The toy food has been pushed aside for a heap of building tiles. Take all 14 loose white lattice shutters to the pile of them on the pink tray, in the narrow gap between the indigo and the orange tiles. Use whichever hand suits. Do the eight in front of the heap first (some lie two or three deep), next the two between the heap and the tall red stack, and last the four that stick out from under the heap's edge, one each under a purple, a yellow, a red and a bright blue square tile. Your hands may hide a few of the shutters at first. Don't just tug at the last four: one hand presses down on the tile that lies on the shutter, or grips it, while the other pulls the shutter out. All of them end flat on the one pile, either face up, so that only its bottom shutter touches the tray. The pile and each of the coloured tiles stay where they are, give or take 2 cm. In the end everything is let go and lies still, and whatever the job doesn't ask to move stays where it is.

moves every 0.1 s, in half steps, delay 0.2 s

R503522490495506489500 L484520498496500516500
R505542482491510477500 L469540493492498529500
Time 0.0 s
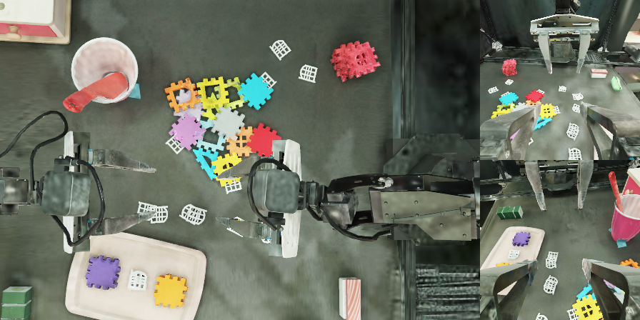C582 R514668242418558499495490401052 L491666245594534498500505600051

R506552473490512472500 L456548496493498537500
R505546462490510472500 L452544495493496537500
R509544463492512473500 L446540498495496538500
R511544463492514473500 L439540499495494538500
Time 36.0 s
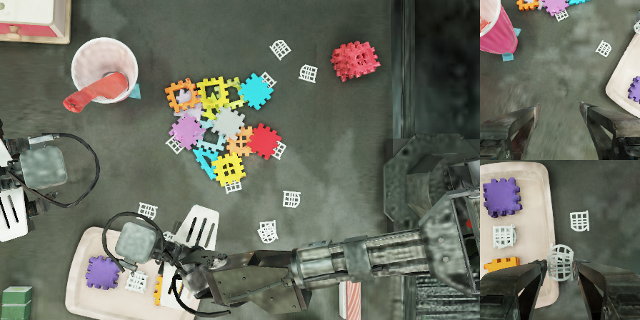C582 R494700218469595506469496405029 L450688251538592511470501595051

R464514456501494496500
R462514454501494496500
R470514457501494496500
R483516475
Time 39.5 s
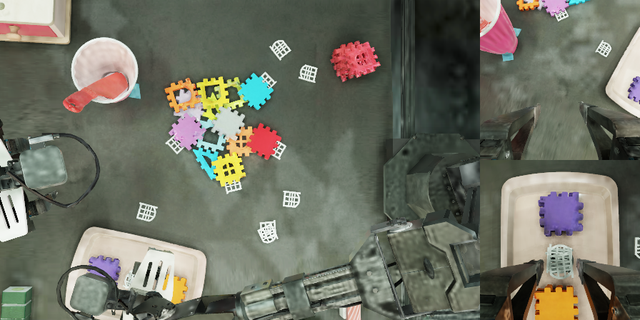C582 R482706205471595505475497403037 L450688251538592511470501595051

R501482508
R502466514
R506466543
R504462569
R501464579499504504500
R500470585499506504506
R501476577499504504506
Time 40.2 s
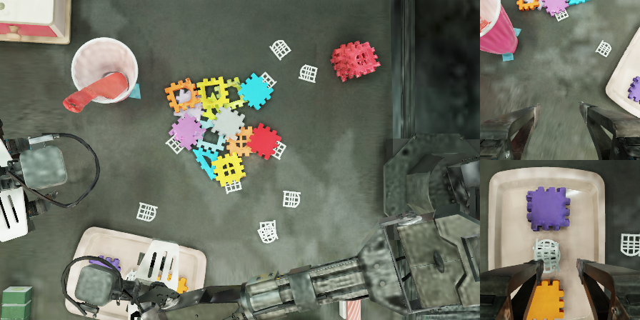C582 R485705212473596505475498403037 L450688251538592511470501595051

R500476569497504506500
R500476555497502506500
R499476546
R499478538
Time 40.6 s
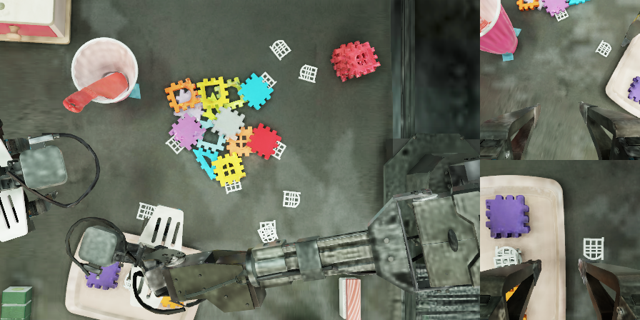C582 R486705223473596506474498404043 L450688251538592511470501595051

R497478534
R496478530
R496478526
R496478526
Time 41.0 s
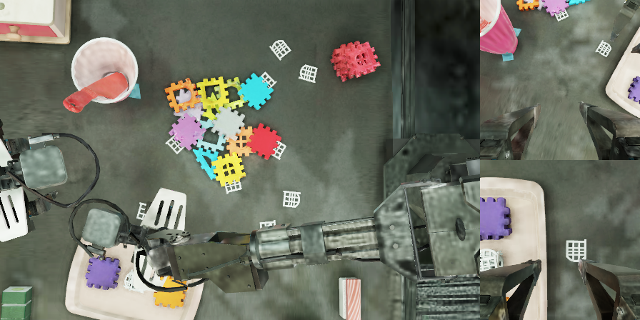C582 R487705228472596506474498403043 L450688251538592511470501595051

R496478526
R494478527
R495478521
R494478515
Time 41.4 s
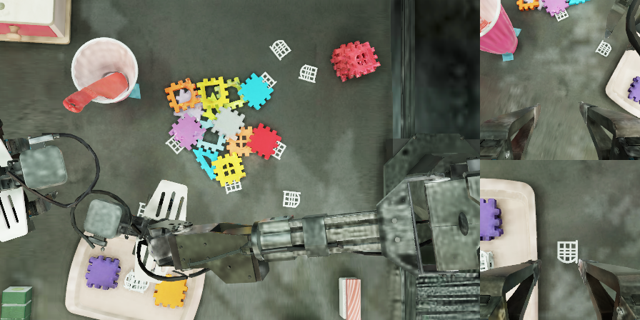C582 R487705232472596506474498403043 L450688251538592511470501595051

R494478511
R495476507
R495478507
R493476507
R495484509
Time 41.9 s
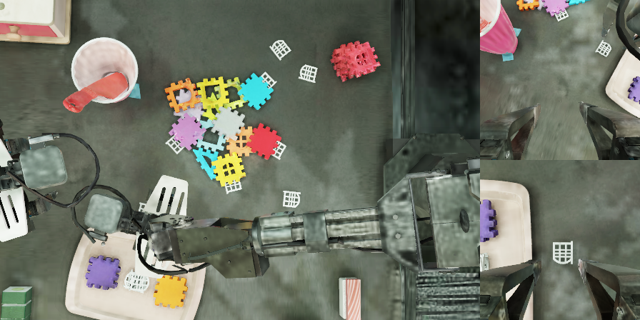C582 R487704232472596505474498403043 L450688251538592511470501595051

R497492506
R499496504
hold
hold
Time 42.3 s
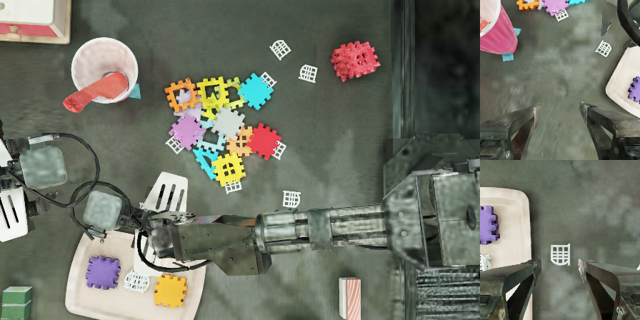C582 R487702233471595505474497404043 L450688251538592511470501595051

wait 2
R496528501500502500500
R492554503
R493554503
R501554504
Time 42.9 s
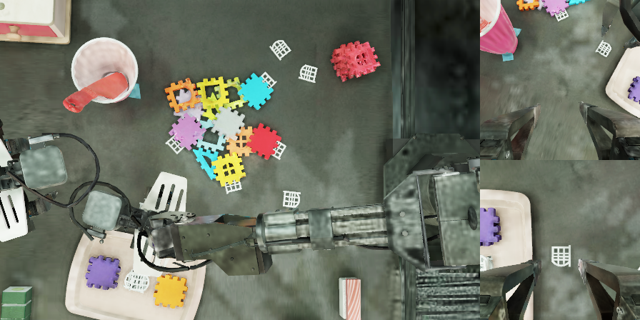C582 R485703233468595505474496403043 L450688251538592511470501595051

R506548503
R508544503501502494500
R506540503
R506534503
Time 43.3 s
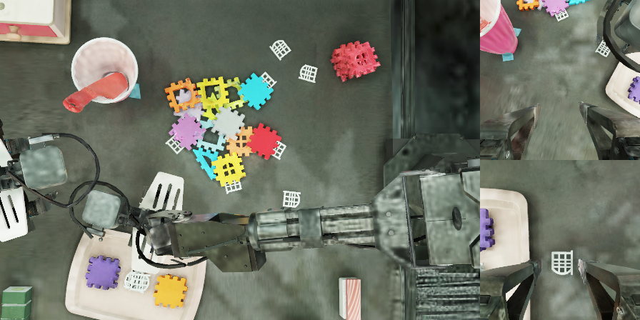C582 R485708233468595505474496404043 L450688251538592511470501595051

R506532503
R504526503
R506526503
R508524503501502496495
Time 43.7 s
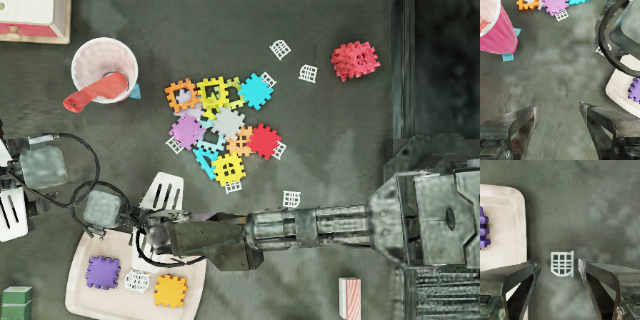C582 R485710233469595505474496404043 L450688251538592511470501595051

R506524503501502496495
R506522503501502496492
R506518503501502496492
R504510503500500498492
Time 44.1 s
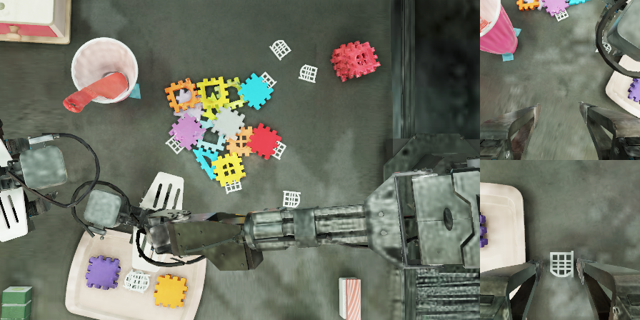C582 R485712233470595505473497404036 L450688251538592511470501595051

R502506500500500498492
R502506500500500498492
R502506502500500498492
R500504502500500500495
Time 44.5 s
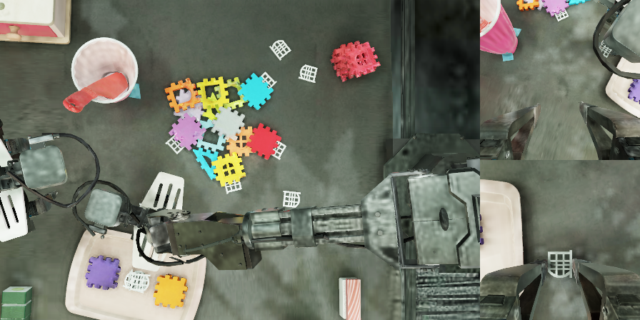C582 R485712233470595505473497404028 L450688251538592511470501595051

R502506502500500498495
R502494500500500498506
R502486500
R501462496
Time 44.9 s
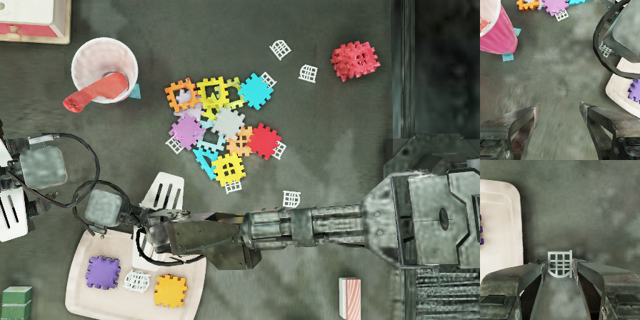C582 R485712233470595505473497404028 L450688251538592511470501595051

R497438492
R493440491
R483444490499498510500
R483454491499498510500
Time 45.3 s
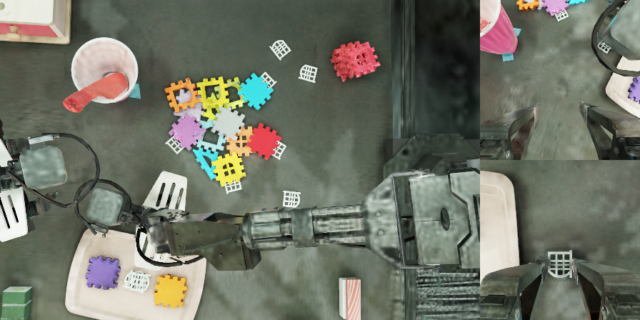C582 R488710234475597507472499404028 L450688251538592511470501595051

R483460490499498510500
R483460490499498510500
R483460491499498510500
R485468490499498508500
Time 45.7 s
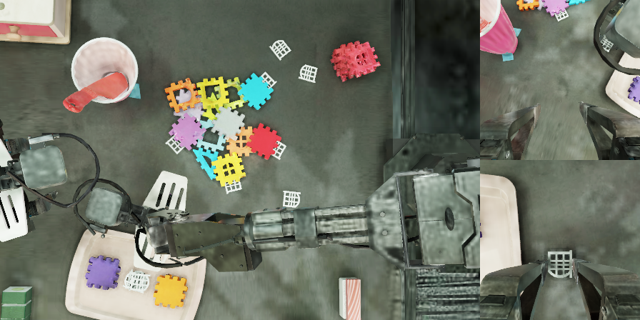C582 R487708234474596506472499404028 L450688251538592511470501595051

R491482493
R497490493
R499496494
R499498496
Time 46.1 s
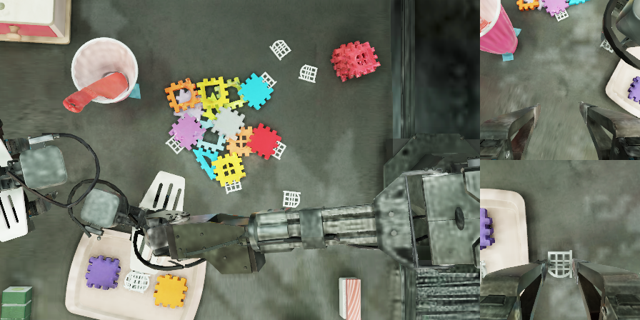C582 R485705234471596506472498404028 L450688251538592511470501595051

hold
hold
hold
hold
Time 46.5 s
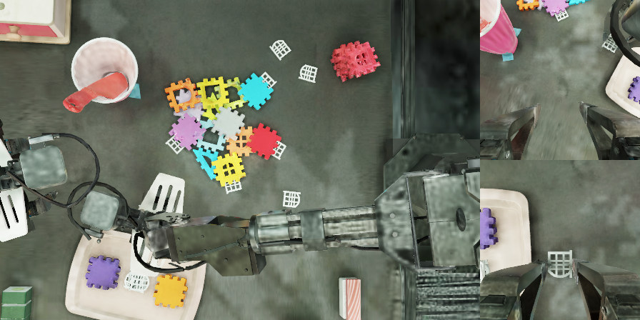C582 R485705233471596506473498404028 L450688251538592511470501595051

hold
R496494473
R492488446
R491488422
R494496414500502498500
R498508431
R499516439501502494500
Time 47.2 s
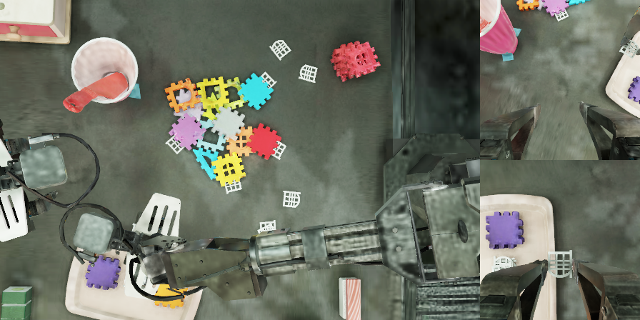C582 R483699221468595505473496404028 L450688251538592511470501595051

R500520447503504494500
R499520453503504494500
R500520460503502494500
R501522478
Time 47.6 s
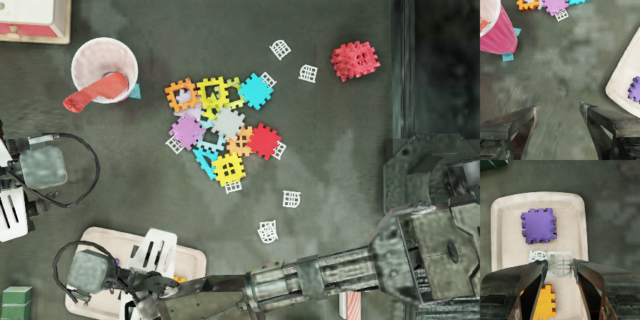C582 R482698211469595505472496404028 L450688251538592511470501595051

R502528488
R501534490
R504536488
R504534486
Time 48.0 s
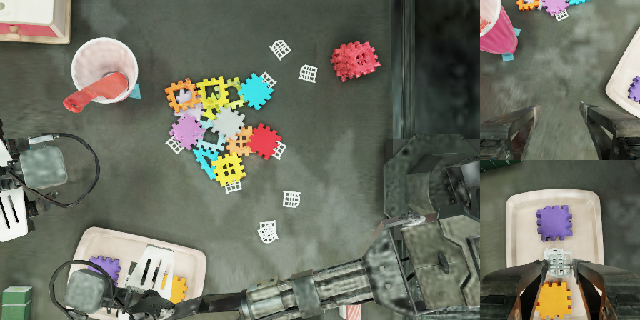C582 R481699206469595505472496404028 L450688251538592511470501595051

R503530490
R505534497
R506536503
R503538505
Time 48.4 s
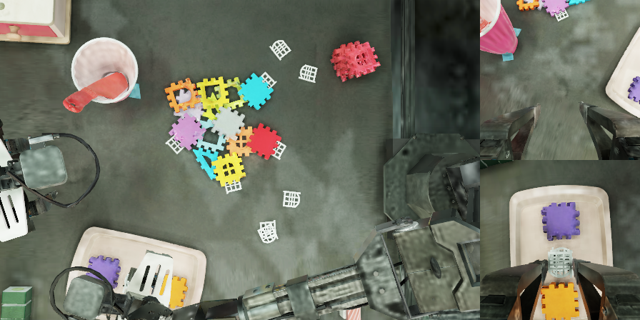C582 R481701204469595505472496404028 L450688251538592511470501595051

R505534505
R508530503
R507526505
R507526505
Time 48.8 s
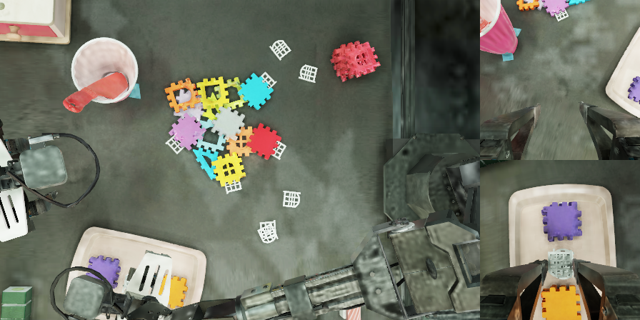C582 R480702204469595505472496404028 L450688251538592511470501595051

R507526505
R507520505
R506514503
R504508503
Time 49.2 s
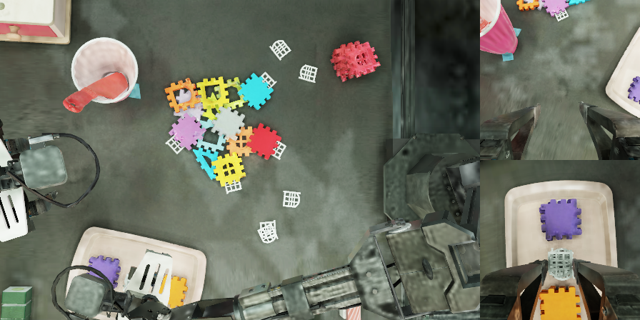C582 R481704204470595506471497404028 L450688251538592511470501595051

R504508503
R504504501
R502502500
R500500500
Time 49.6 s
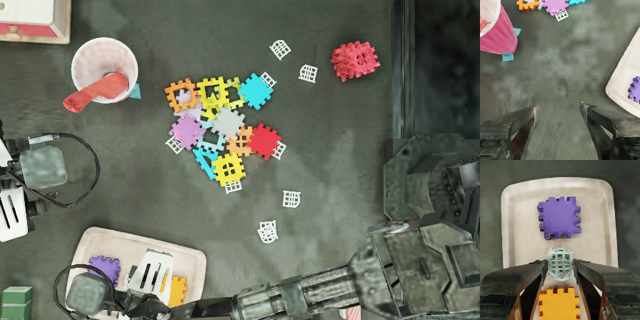C582 R481705205471596506471498404028 L450688251538592511470501595051

hold
hold
R500500500500500500514
R500498500500500500508
hold
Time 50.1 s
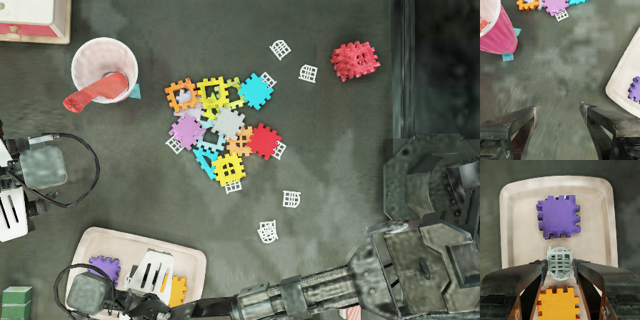C582 R481705205471596506471498404032 L450688251538592511470501595051

hold
hold
hold
hold
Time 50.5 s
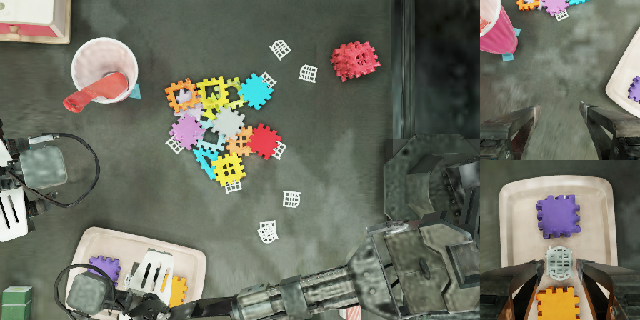C582 R481705205471596507471498404036 L450688251538592511470501595051

R508482503500506502500
R517464507500512502500
R542462514500524502500
R562462519500532502500
R546470515499522504500
R550480517499522504500
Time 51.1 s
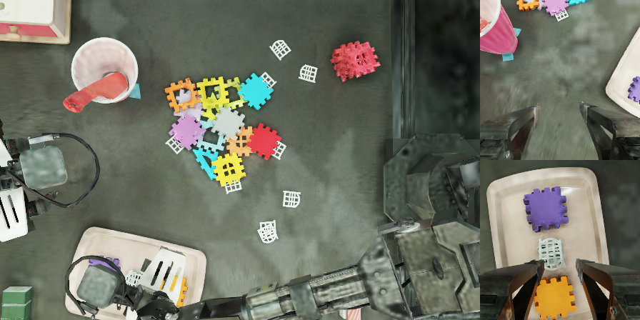C582 R488703207474596511457498410036 L450688251538592511470501595051

R562486521499530504500
R548484517499524504500
R552486518500524502506
R564490521500530502506
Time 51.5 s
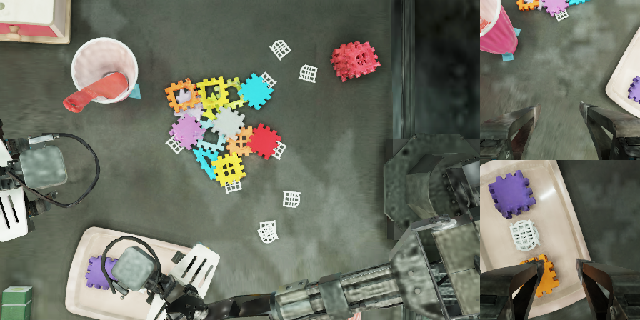C582 R497702211476596515443498418036 L450688251538592511470501595051

R548490517500522502500
R552492518500522502500
R565496524500530502500
R550494517500522502500
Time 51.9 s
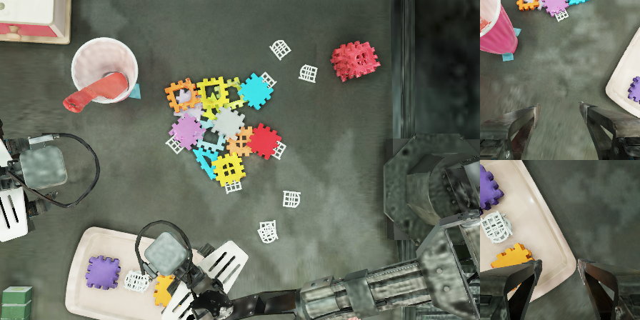C582 R506702214478596519430498429041 L450688251538592511470501595051

R554496520502522500508
R565498526502530500508
R552496520502524500500
R558500520500524500500
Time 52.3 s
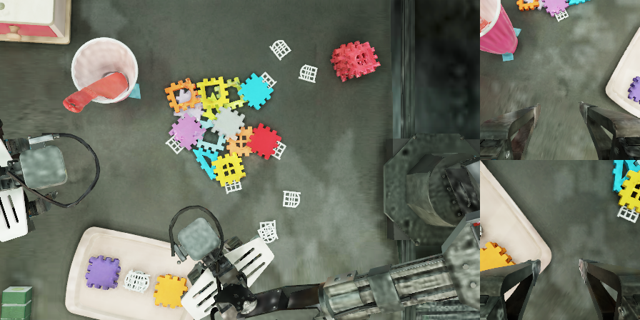C582 R516703218482596522417497444048 L450688251538592511470501595051

R569502524500530500500
R554500520500522500500
R550502519502520498500
R552504520502522498500
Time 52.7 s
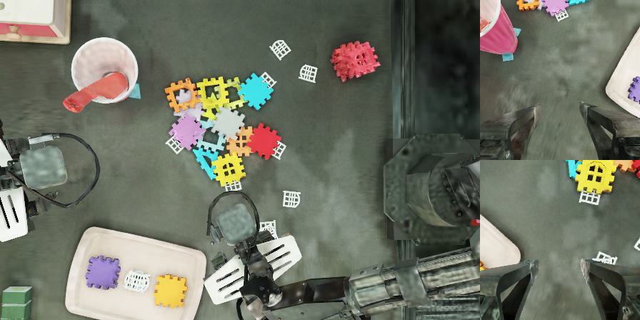C582 R526703222486596525409497459048 L450688251538592511470501595051

R552504520502520498500
R540504514502514498500
R533510513500512498500
R529514510500508498500
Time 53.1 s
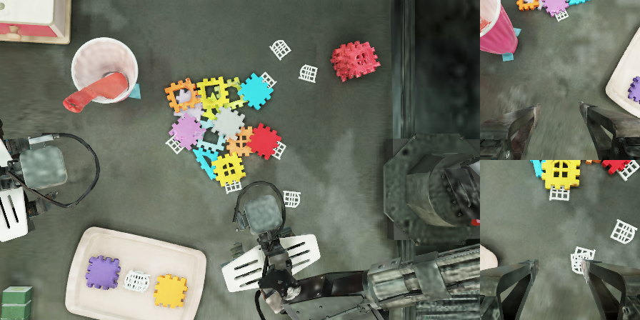C582 R532703224488596526405497470048 L450688251538592511470501595051

R525516512502506498500
R521514509502506498500
R521514509502506498500
R521514507
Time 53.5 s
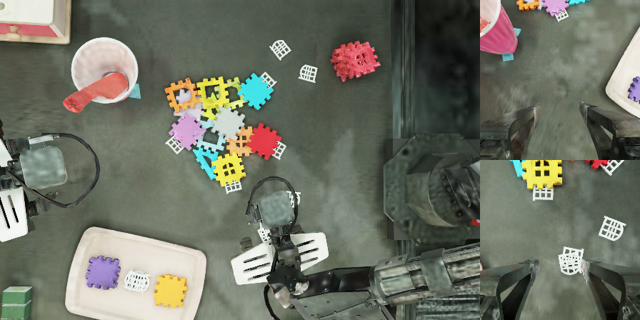C582 R536705226490596527403497475048 L450688251538592511470501595051

R521514507500504498500
R517510507
R513508506
R509504505
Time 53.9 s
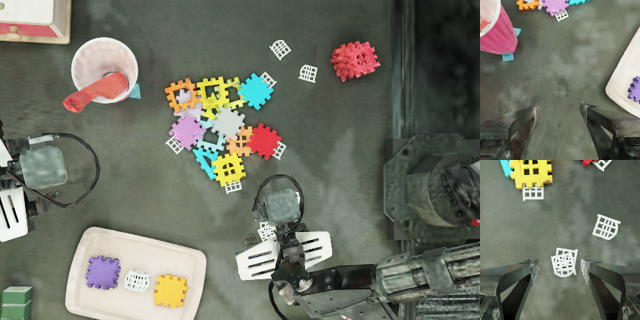C582 R538707226490596527403497477048 L450688251538592511470501595051

R507504505
R507504505
R507504505
R505502505
R504502503
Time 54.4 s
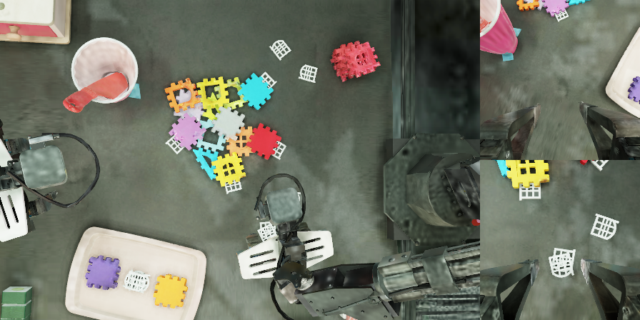C582 R538707226491596527403497477048 L450688251538592511470501595051

hold
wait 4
R503510508
R504520515
R500526512
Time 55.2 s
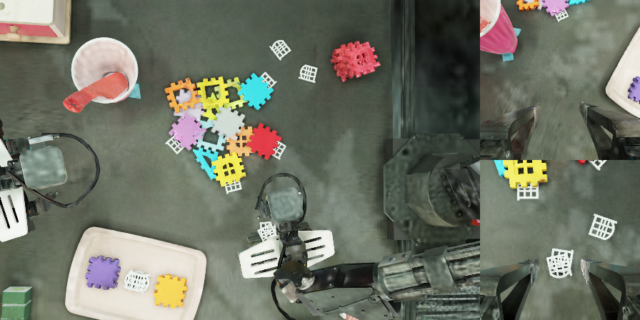C582 R539707227491596528403498477048 L450688251538592511470501595051

R499530510
R501526506
R501522504
R501518504
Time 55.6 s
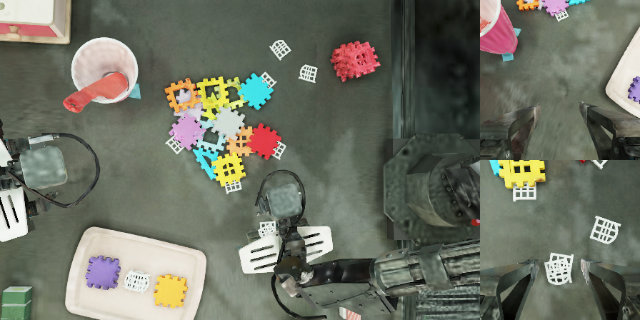C582 R539711228490596527403496477048 L450688251538592511470501595051

R503516505
R501512504
R503510505
R501508504503502496495
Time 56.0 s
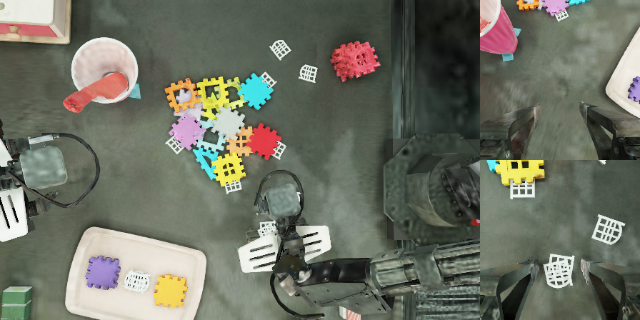C582 R539712228490596527403496477049 L450688251538592511470501595051

R503510505503502496495
R502508502502500498492
R502510502500500498492
R502508502500500498492
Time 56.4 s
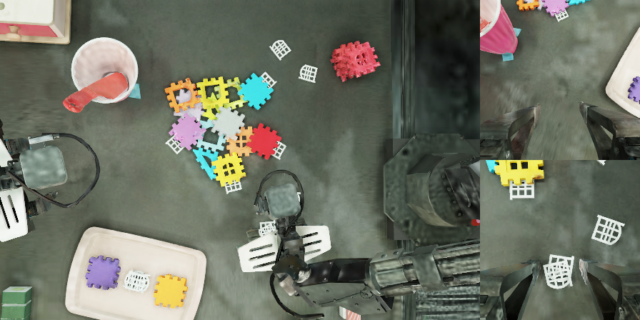C582 R539712228490596528403497478041 L450688251538592511470501595051

R504508503501500496492
R504508501500500498492
R504508503501502496492
R504508501501502496492
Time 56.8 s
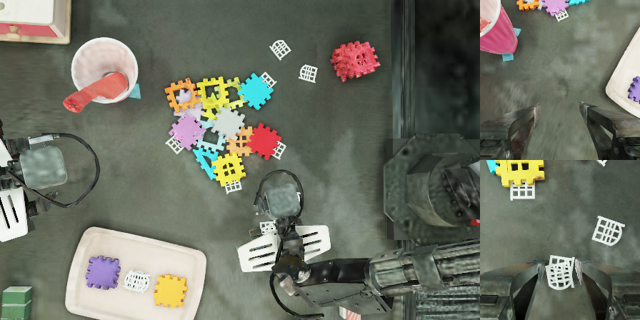C582 R538712228490596528403496477032 L450688251538592511470501595051

R504510501501500496492
R504510501501500496492
R504508503500502498495
R504508501500502498495
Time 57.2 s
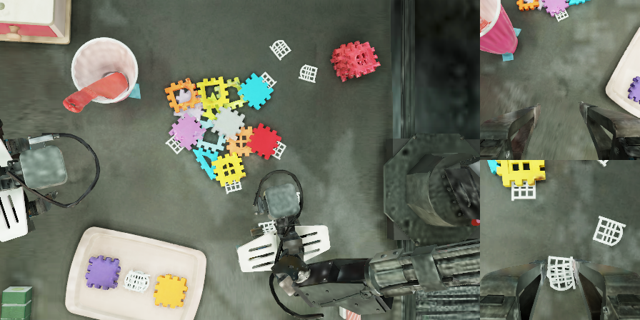C582 R538712228490596528403496477029 L450688251538592511470501595051

R504500501501500496506
R506490503
R500468500
R492442497
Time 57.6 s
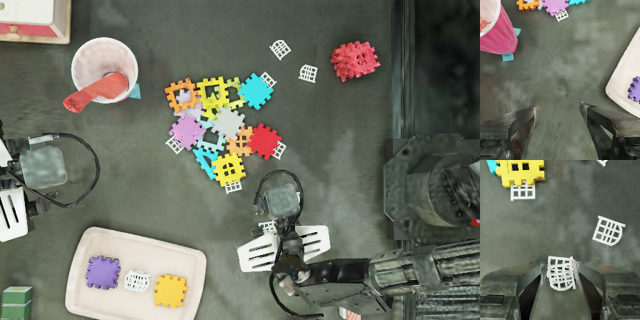C582 R539712228491596528403498478029 L450688251538592511470501595051

R485450494
R488470496
R490486497
R488488496
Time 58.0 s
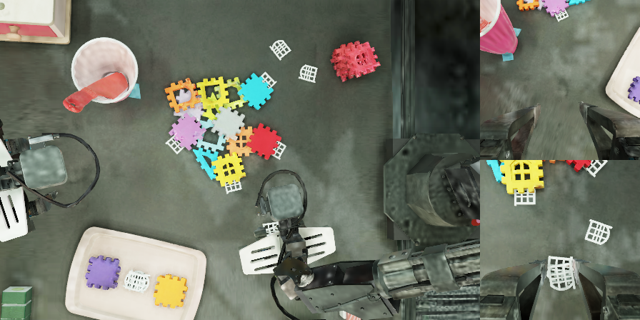C582 R539706228493595529402500478029 L450688251538592511470501595051

R490490497
R490490497
R492492497
R494494499
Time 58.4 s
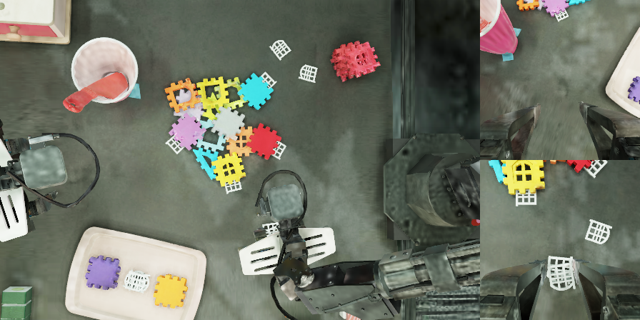C582 R539705228492596528403499478029 L450688251538592511470501595051

hold
hold
hold
hold
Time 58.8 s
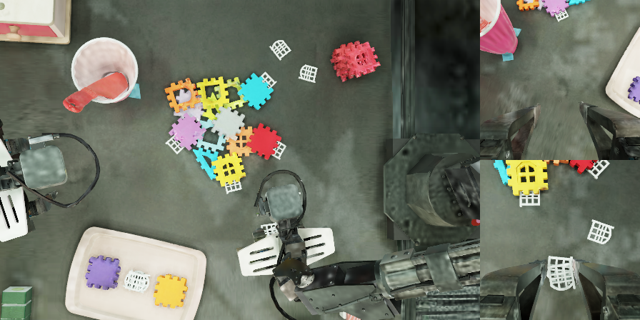C582 R538705228492596528403498478029 L450688251538592511470501595051

R475494490500492500500
R448486480500484500500
R431492476500472500500
R427500473500466498500
R452504483500476498500
R450506483502476498500
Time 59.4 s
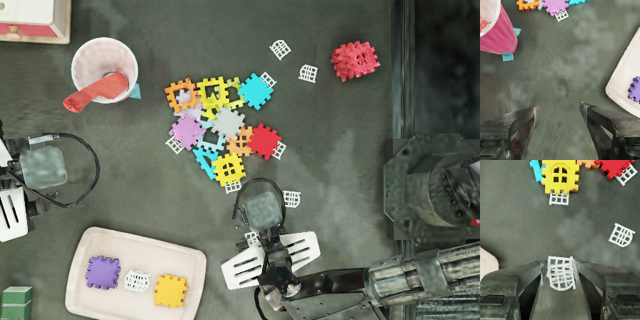C582 R527702224486596526407497462029 L450688251538592511470501595051

R438506479502470498500
R452506483500478500500
R448504482500476500500
R436506479500470498500
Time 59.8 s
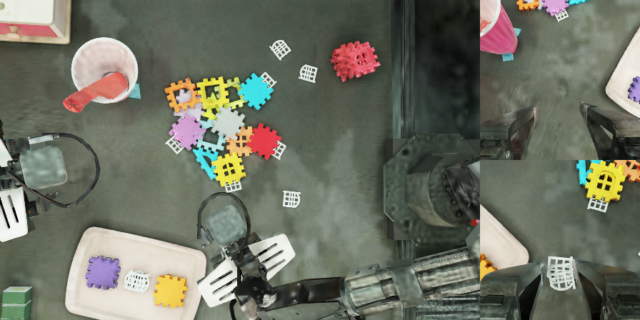C582 R518701220483596524415497448029 L450688251538592511470501595051

R452506483500478498500
R448504482500476500500
R437504477500468500500
R450504483500476500500
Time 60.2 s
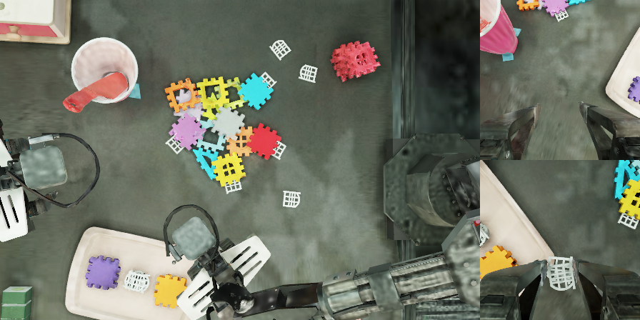C582 R509700217479596521424498435029 L450688251538592511470501595051

R446504480500476500500
R435502476500470500500
R450504483500478500500
R448502482500478500500
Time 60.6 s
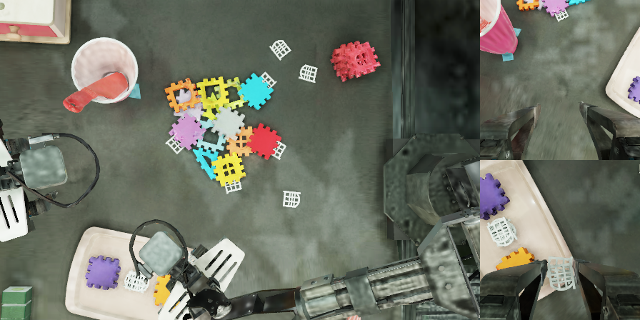C582 R499700213476596517439498421029 L450688251538592511470501595051

R437502477500470500500
R450502481500478502500
R452502481498480502500
R450502481498478500500
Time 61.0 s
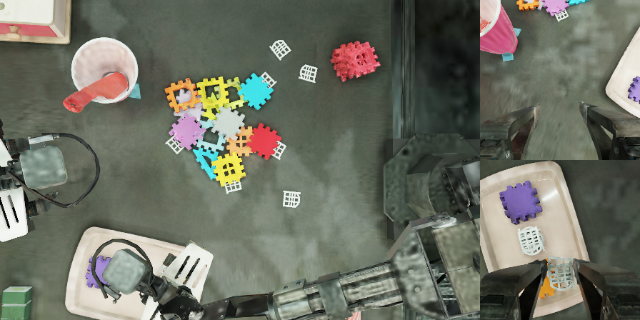C582 R490700209473596512453498412029 L450688251538592511470501595051

R448500482498478502500
R463502489500486502500
R471508490500490502500
R477514489500492500500
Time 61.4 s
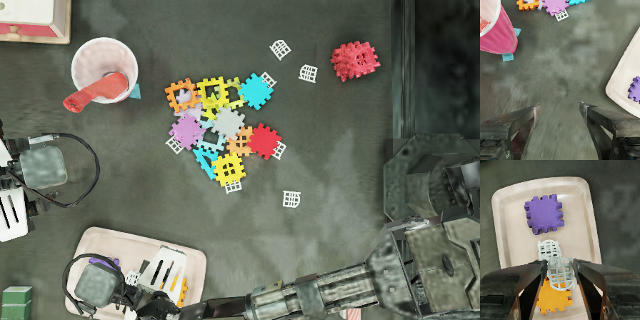C582 R483700207472596509463498407029 L450688251538592511470501595051

R477514489498494500500
R481514491
R480510495500496502500
R486508496
